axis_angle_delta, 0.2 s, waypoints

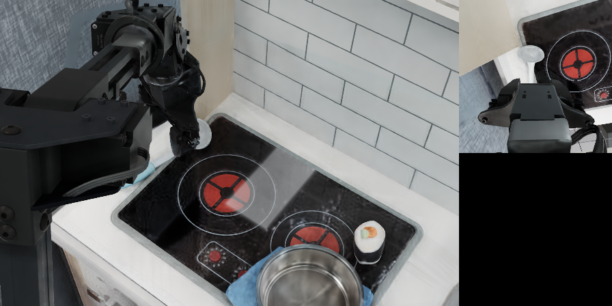R 332 198 58, 3 3 -100, -23 -97 -3, 44. Camera 18 -133 596, 48 38 -79, 62 -78 0

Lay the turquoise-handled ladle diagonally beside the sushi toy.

position: 0.2 0.2 -0.5; rotation: -0.45 0.72 -0.53 1.7; gripper: 4.4
